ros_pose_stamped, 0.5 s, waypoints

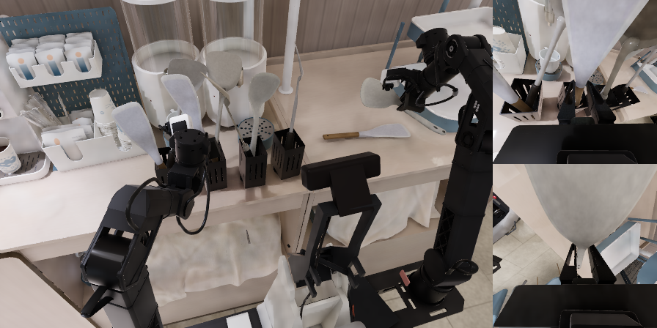R 393 -406 199, 44 -2 -90, 78 -49 39, 21. L 402 147 206, 93 -27 -24, -20 -94 27, 20. Camera -203 197 769, 65 -18 -74, -26 -96 0
right_pose: {position: {x: 0.3932, y: -0.4063, z: 0.1991}, orientation: {x: 0.843, y: 0.489, z: 0.189, w: 0.121}}
right_gripper: {position: 0.0212}
left_pose: {position: {x: 0.4023, y: 0.1470, z: 0.2064}, orientation: {x: 0.789, y: 0.001, z: 0.591, w: 0.171}}
left_gripper: {position: 0.0195}

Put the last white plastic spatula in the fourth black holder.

right_pose: {position: {x: 0.4019, y: -0.2684, z: 0.2691}, orientation: {x: 0.862, y: 0.363, z: 0.347, w: 0.060}}
right_gripper: {position: 0.0000}
left_pose: {position: {x: 0.4041, y: 0.1476, z: 0.1687}, orientation: {x: 0.794, y: 0.009, z: 0.580, w: 0.184}}
left_gripper: {position: 0.0000}
